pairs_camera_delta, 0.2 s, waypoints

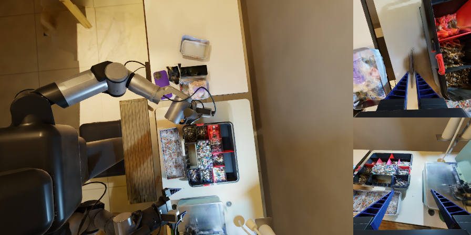R 27 384 859, 79 -15 60, 21 98 -4, 103. L 93 -18 1007, 35 9 93, -12 99 -5, 20. Camera 1039, 0 -5 -100

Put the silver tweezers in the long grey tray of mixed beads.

L: position x=-2 y=+0 z=+13 rotation rx=+0.0 ry=-0.2 rz=+0.0 grip=+1
